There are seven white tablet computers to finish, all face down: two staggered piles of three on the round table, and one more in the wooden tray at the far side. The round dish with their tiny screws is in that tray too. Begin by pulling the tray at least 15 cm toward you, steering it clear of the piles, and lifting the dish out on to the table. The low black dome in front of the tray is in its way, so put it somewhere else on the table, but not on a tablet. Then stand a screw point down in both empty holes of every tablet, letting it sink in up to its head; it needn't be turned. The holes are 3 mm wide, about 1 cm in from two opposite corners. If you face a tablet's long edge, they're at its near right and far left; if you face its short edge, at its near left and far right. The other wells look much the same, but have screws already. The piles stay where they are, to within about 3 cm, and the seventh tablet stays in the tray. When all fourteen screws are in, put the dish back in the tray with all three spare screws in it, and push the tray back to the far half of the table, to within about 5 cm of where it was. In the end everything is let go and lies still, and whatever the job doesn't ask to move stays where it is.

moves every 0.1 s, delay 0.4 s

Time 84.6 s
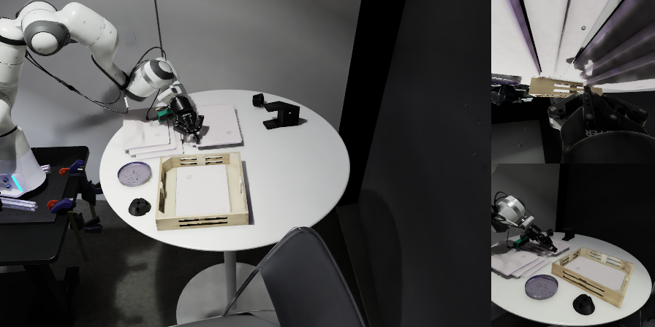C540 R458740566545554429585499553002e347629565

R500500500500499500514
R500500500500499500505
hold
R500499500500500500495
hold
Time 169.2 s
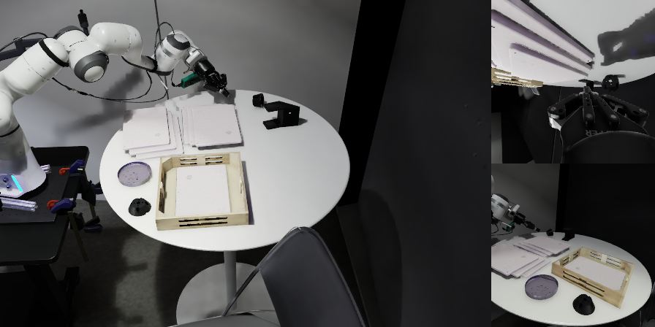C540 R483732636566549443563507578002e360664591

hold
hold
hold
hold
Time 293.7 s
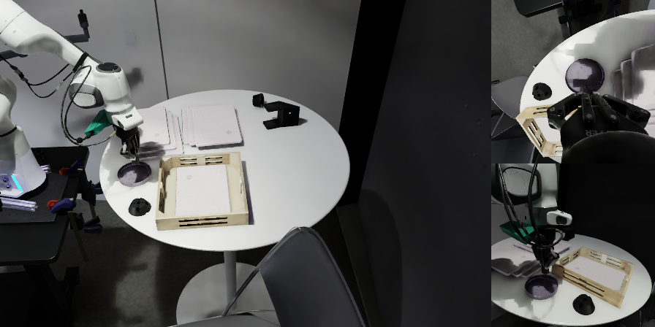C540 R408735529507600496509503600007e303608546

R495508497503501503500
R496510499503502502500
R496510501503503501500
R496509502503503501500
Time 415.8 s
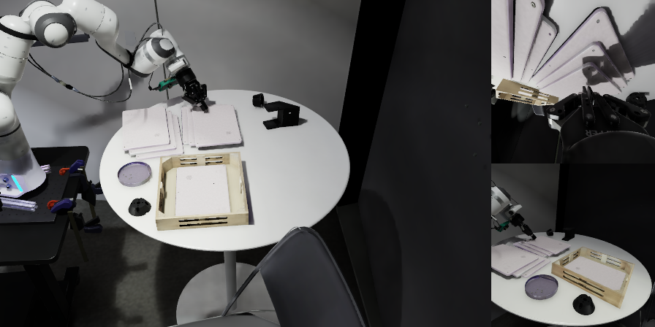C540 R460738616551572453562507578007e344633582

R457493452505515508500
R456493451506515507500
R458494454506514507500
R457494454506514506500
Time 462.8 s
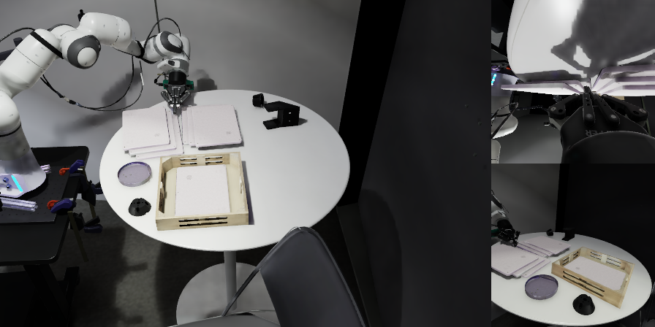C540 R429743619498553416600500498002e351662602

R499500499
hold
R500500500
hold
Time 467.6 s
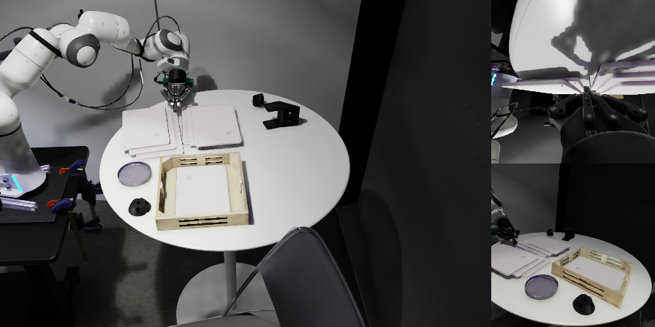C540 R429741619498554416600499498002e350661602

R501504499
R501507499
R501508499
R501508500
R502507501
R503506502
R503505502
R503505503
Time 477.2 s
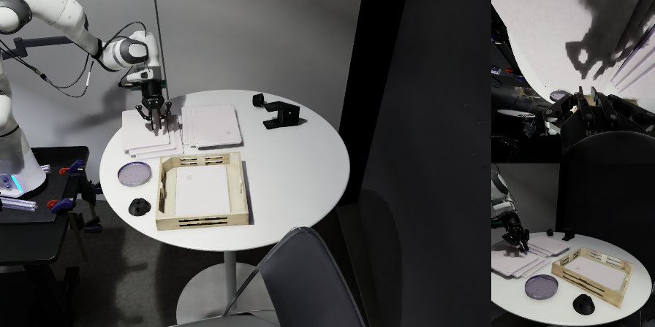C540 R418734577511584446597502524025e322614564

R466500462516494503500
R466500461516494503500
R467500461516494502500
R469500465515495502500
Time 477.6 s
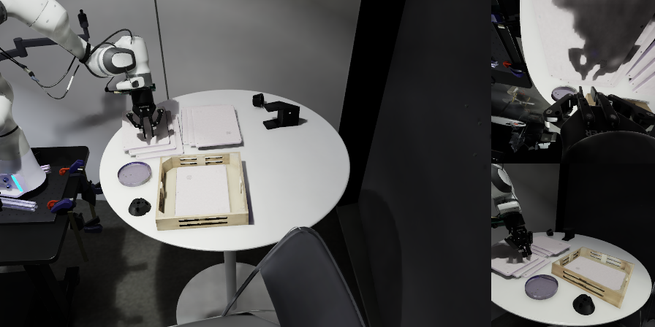C540 R412733564511590458595503530025e311610556

R469500464515495502500
R469500464515494502500
R471501467515495502500
R472501467515495502500
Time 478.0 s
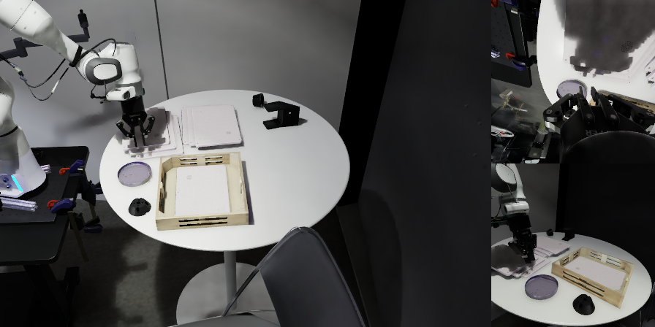C540 R407733550508595470593504537025e302608551

R474501471514495502500
R476502475512496502500
R478502481511497502500
R479503487509498502500
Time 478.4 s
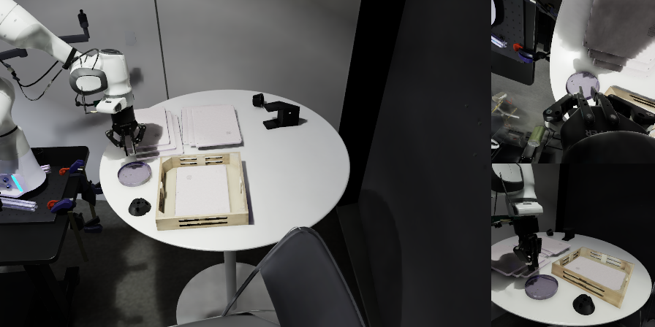C540 R401732538505598481590504544025e296608546

R481503491508499502500
R483503494507500501500
R484502496507500501500
R485502497506501501500
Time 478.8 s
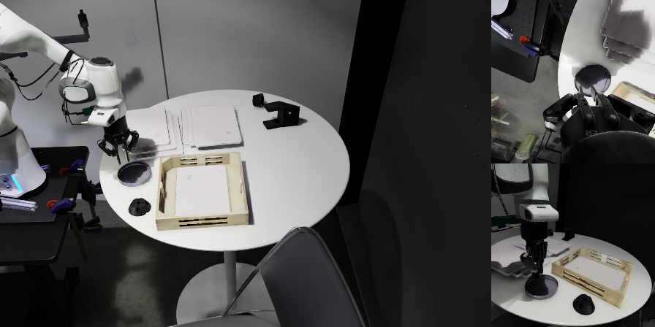C540 R398732527502600491587502549025e293608543

R487501499506501501500
R488503500505502501500
R490505502504502500500
R491506503504502500500
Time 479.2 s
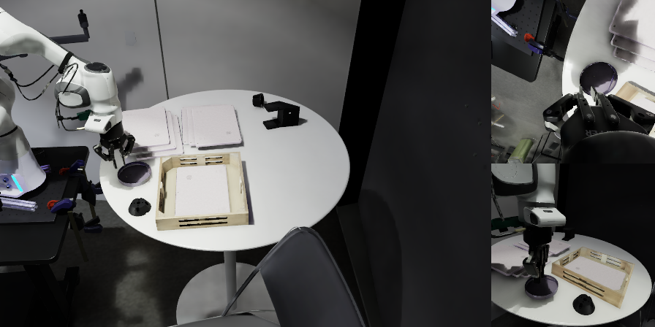C540 R396732524501600495585502552025e293608541

R491506505504502500500
R491506505503502500500
R491506505503503500500
R492506505503503500500
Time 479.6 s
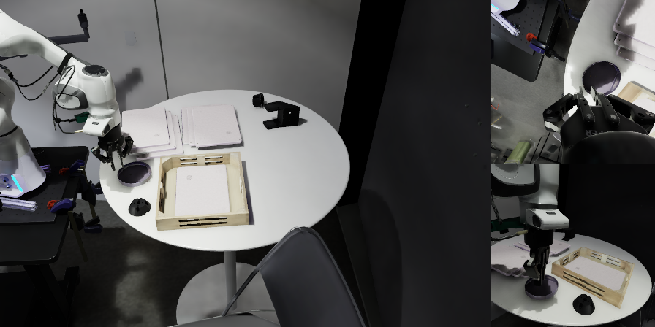C540 R395733522500600497585502553025e293608541

R492506505503503500500
R492505504503502500500
R494504503
R497501502
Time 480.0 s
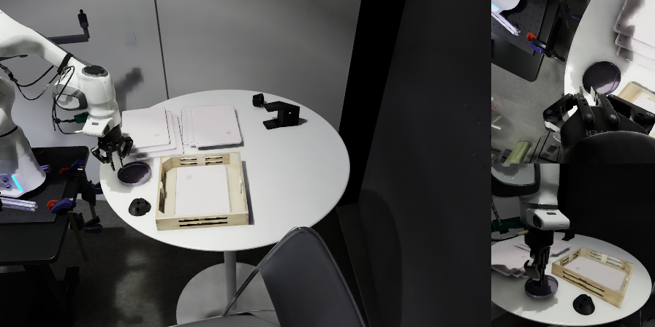C540 R394733522500600497585502553025e293608541

hold
R501498502
R502498502
R501498501
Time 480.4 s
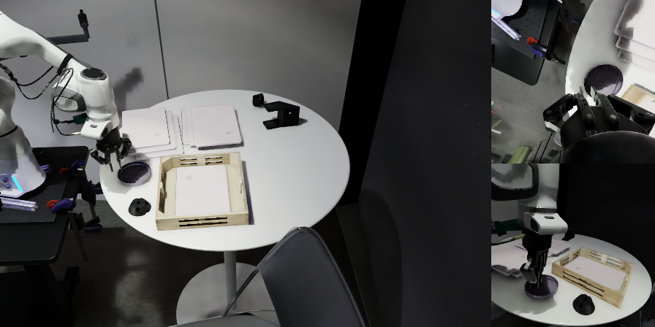C540 R392734523499600500586501551025e292608541

hold
hold
hold
hold
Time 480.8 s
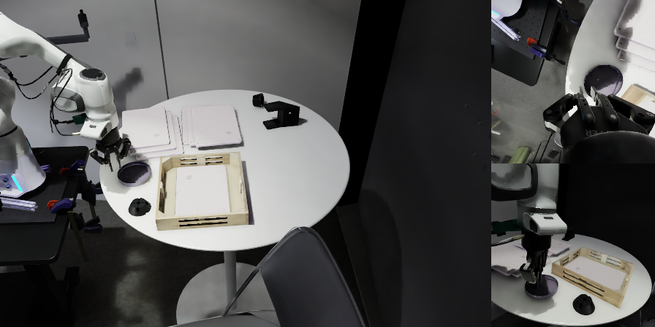C540 R392734523499600500586501551025e292608541

hold
hold
R501505500
R501510500
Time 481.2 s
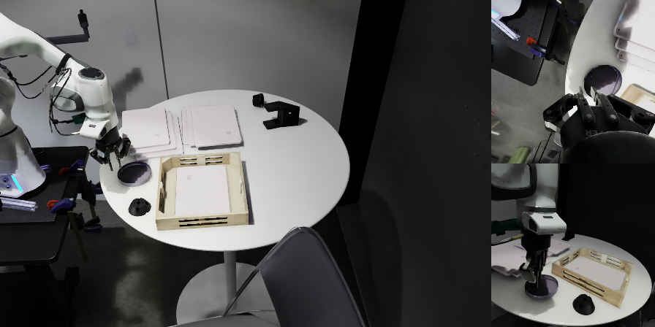C540 R392734523500600500586500551025e291608541

R501519501
R502525500
R503525499
R503524498
R504521497
R504519498
R503515498
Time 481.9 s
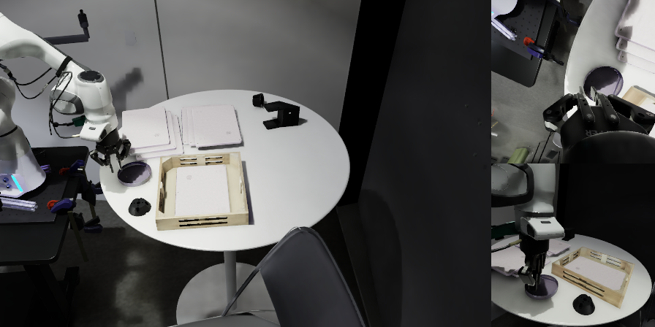C540 R392737524501600501586499552025e293608541

R503514499
R503513499
R503513499
R503513499
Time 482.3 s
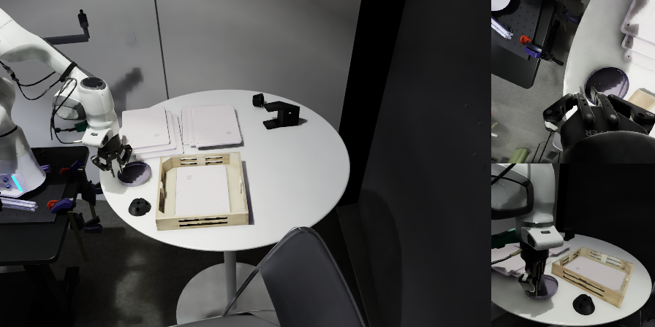C540 R392742524501600500586499551025e297608542

R503512500
R503510500
R503507500
R503505500499500501475
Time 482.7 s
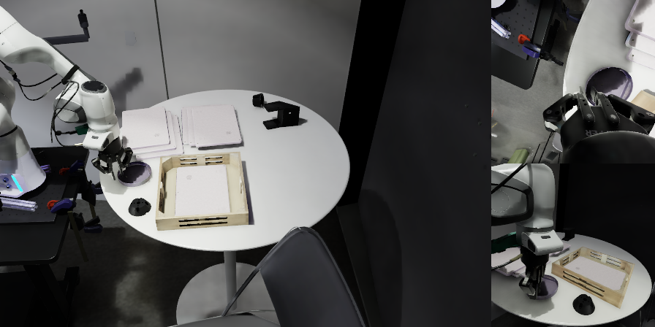C540 R392745524501600500586499551025e300608542

R504504501499500501475
R504504501499500501478
R503504500499500501487
R503503499
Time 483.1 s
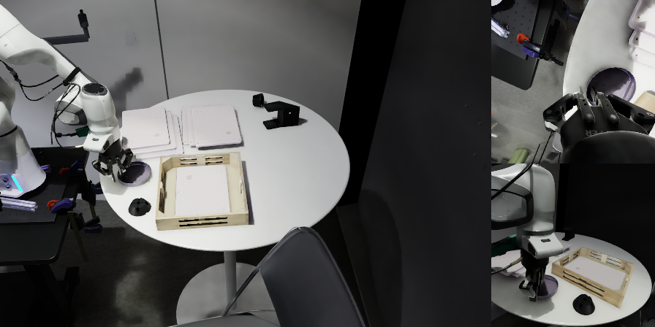C540 R392747523501600500586499551024e302608543

R503503499
R503503499
R503503499
R503503499
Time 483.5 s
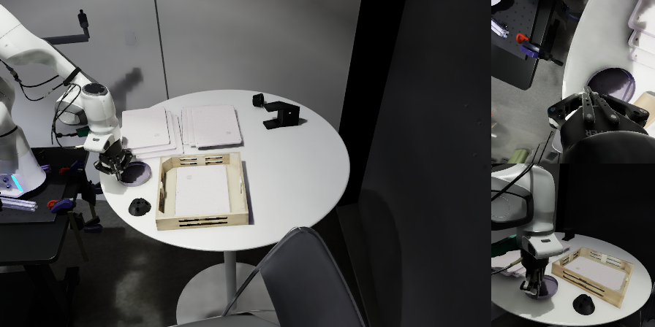C540 R392747524501600500586499552004e302608543

R503503499
R503503499
R503503499
R503503499
R503503499
R503503499
R503503499
R503503499
R503503499
R503503499
R503502499
R503500499
R502495499
R502489500499501501496
R501479500
R500469500499502501497
R498459500499503501497
R497452501499504501497
R502454499500505501497
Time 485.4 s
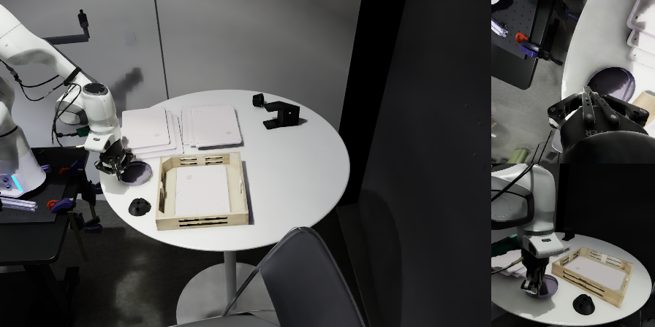C540 R393746524501600500586499552003e302608542

R507458496499507500497
R517468490499508501497
R526477487499509501497
R535485484499510502497
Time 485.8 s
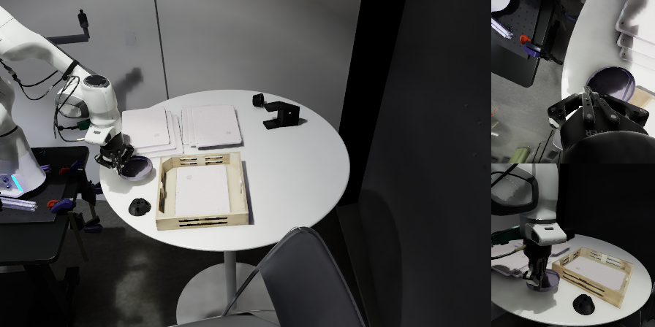C540 R395739524500600500586500551003e298608542

R542492483499512503497
R533497486499510504497
R536499486499510504497
R538499486499510504497
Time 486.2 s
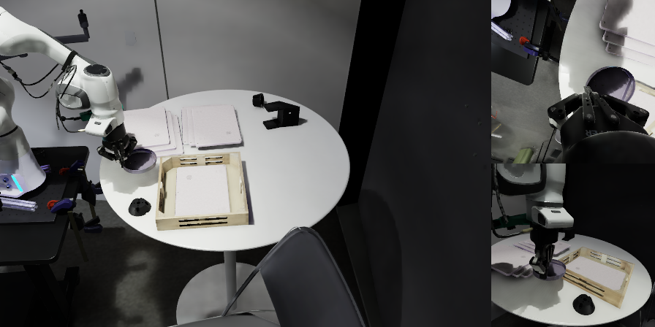C540 R400730522503600501589497546003e296608541

R531497488500509503497
R535496486500509503497
R538495486500510503497
R531494488500508503497
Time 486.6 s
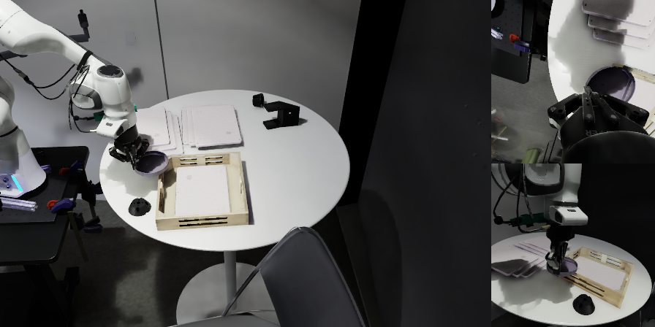C540 R411730518503600500592498539003e307609544

R535495487500509503497
R538496486500510503497
R531495488501509503497
R535495486501510503497
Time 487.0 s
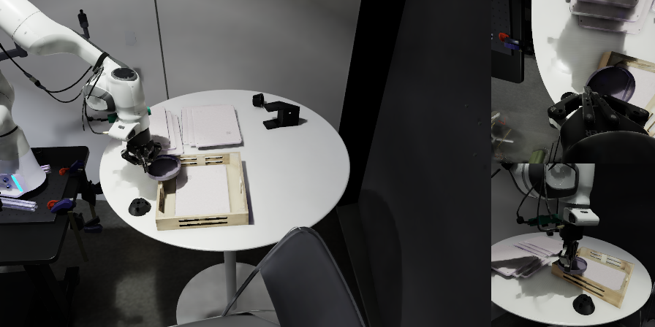C540 R421730515503600500595498532003e318611546

R538495484501511503497
R531495485501509503497
R532497484501509503497
R533500485501510503497
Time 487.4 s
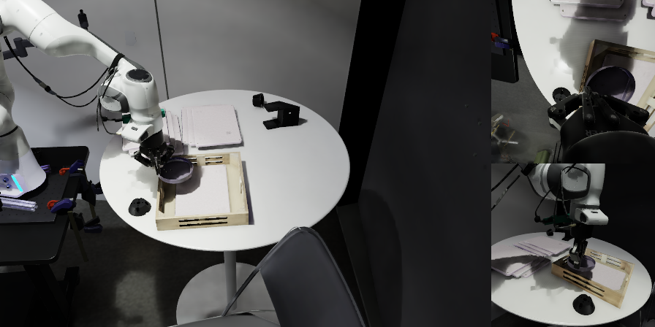C540 R432730513502600499596498527003e328615549

R530505488501510502497
R526510490501510502497
R516516494501509502497
R509518496502508502497
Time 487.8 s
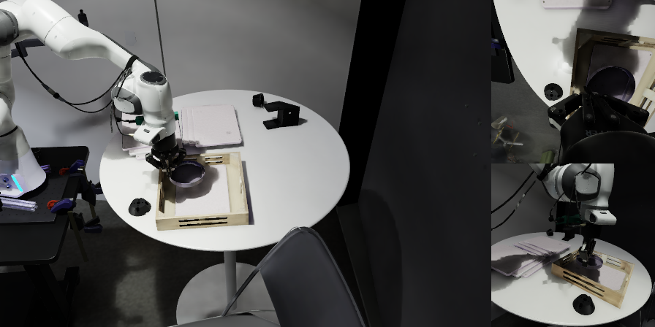C540 R441731509502600499598499520003e337620550

R505512497502506502497
R504509497502505500497
R504506497502504499497
R503505498502504499497
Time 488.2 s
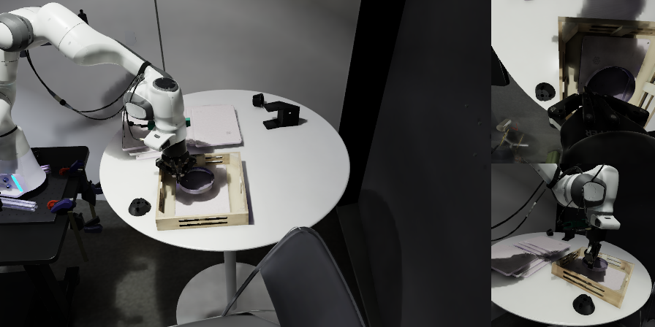C540 R448735507501600498599500514003e344625551

R503505498502504499497
R502504498502504499497
R502503498502504499497
R502502497502503499497
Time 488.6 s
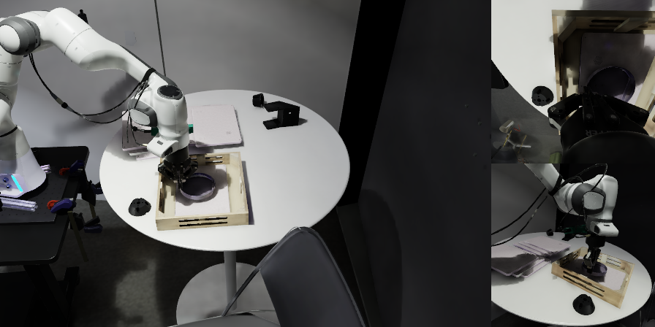C540 R448741507499600498599501513003e347627551

R502503498502503499497
R502504498501503499497
R502505498501503499497
R502505498501503499497
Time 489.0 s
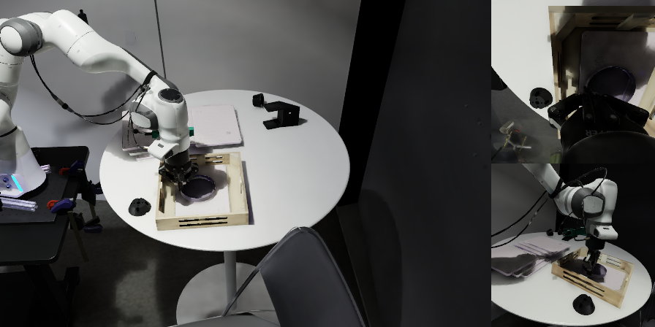C540 R448743507499600498599501512003e349628551

R502504498501503499497
R502504498501503499497
R502503498501503499497
R502503498501503499497
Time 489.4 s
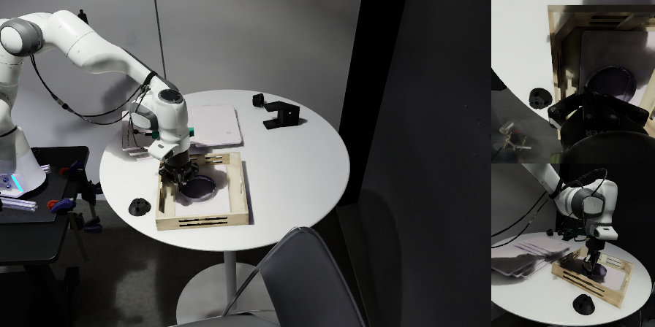C540 R449743507499600498599501512003e349629551

R502503498501503499497
R502503498501503499497
R502503498501503499497
R502503498501503499497
R502503498501503499497
R502501498501503499497
R502499498501503499497
R502499498501503499497
R502499498501503499497
R502499498501503499497
R502499498501503499497
R502499498501503499497
R501499498501503499497
R501499498501503499497
R501499498501503499497
R501499498501503499497
R501499498501503499497
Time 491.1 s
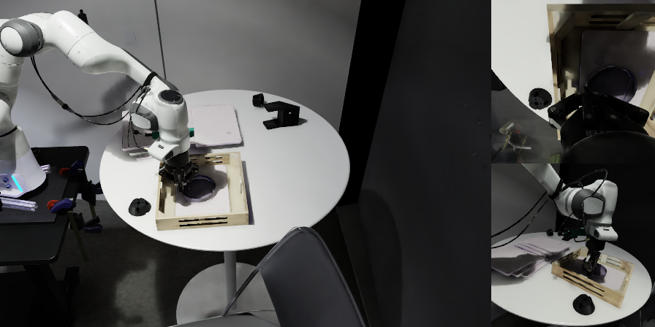C540 R449744507499600499599501512003e349629551

R501499498501503499520
R501499498501503499520
R501499498501503499519
R500498498501502500510
R499497499
R500496501
R500496502
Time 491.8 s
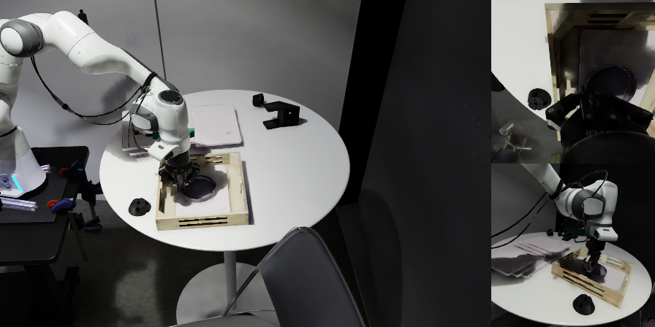C540 R449744507500600499599501511018e349629550

R500496502
R499497502
R498498501
R497498501
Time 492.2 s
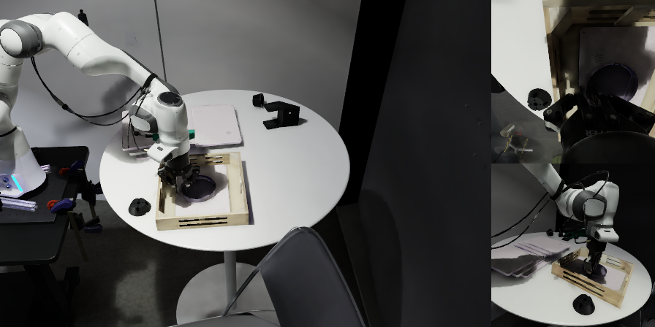C540 R449744506500600499600500509024e349629549

R497496501
R497494501
R497488501
R497484500
R497478499
R497475498
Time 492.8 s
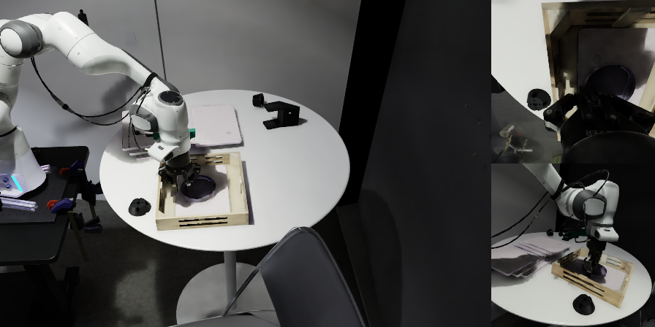C540 R450744507500600499600500509024e349629549

R492473497499500501520
R487473496499500501520
R475478495499500501517
R467483495499500501508
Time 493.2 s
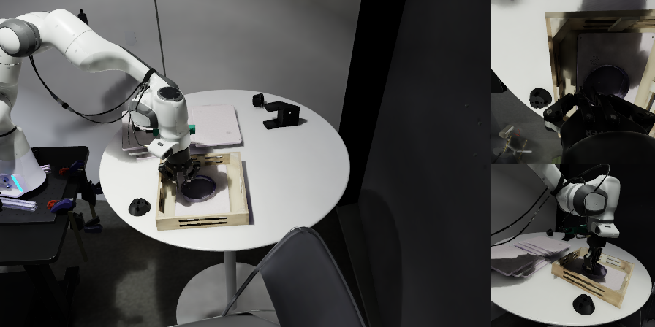C540 R450740508500600501600499509024e347627549

R466490497
R466494499
R469496500
R472498501
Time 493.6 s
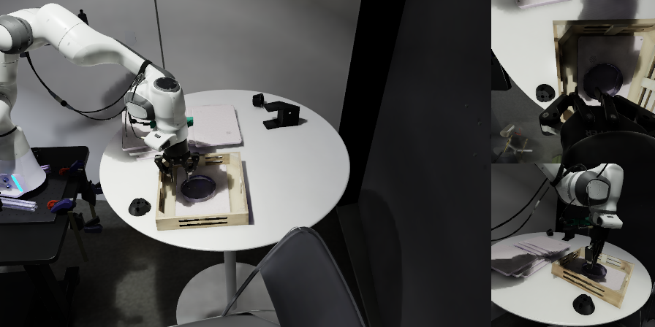C540 R448732507501600501600499509044e344624549

R476499501
R479500501
R484501500
R485501500
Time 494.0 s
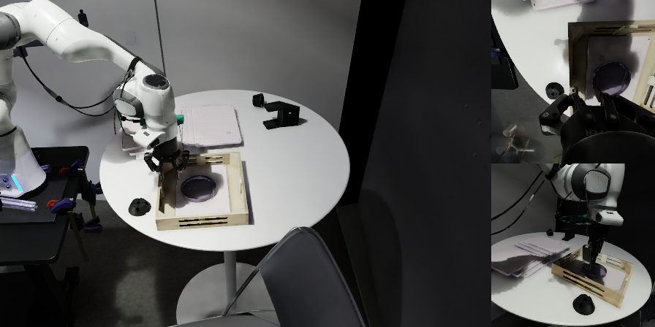C540 R441729505500600501600500508044e338620548

R486501499
R486501499
R488501499
R491501499
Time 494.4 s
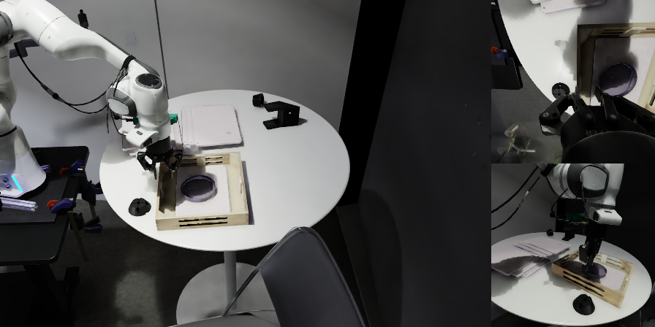C540 R436729506499600502600501509044e334618547

R494502500
R495502500
R496503500
R497503500
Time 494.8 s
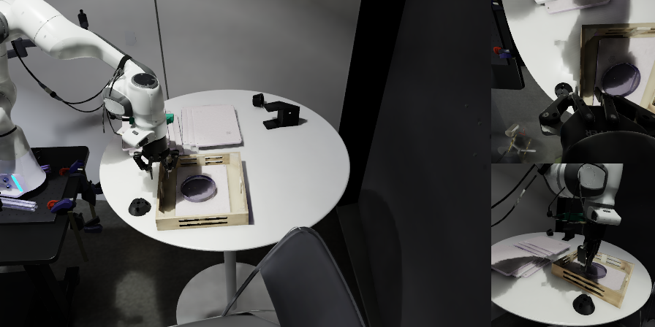C540 R433728505499600502600501509044e332617547

R498502500
hold
hold
hold
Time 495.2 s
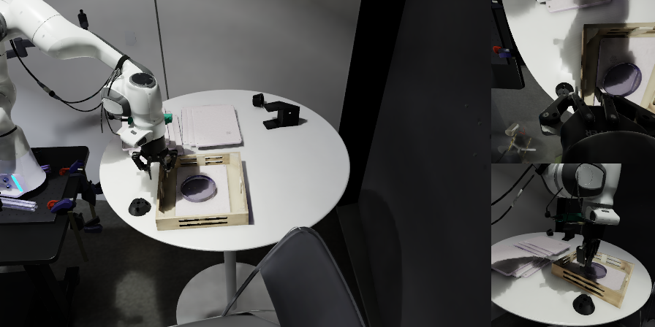C540 R432729505499600501600500509044e331616547

hold
hold
hold
hold
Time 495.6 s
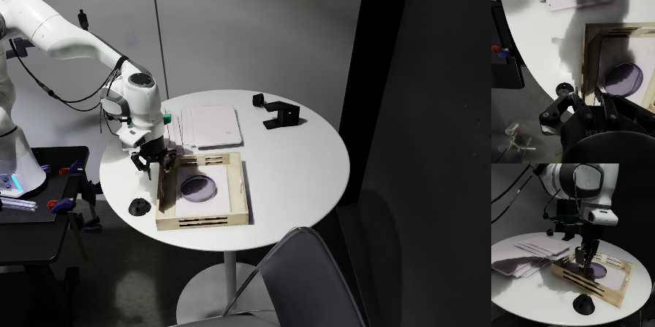C540 R432729505500600500600500509044e330616547

R501503499
R501507499
R501512499500499501500
R502518498
R503519498
R504520498
R504520499
R505519500
R505520500
R505520501
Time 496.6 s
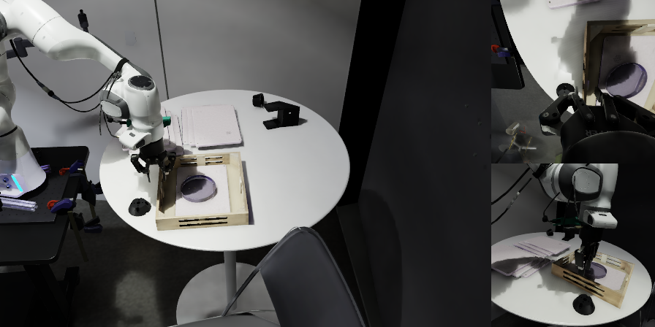C540 R431731505499600499600501509044e331616547

R505518501
R505518500
R505517500
R505516500502498499500
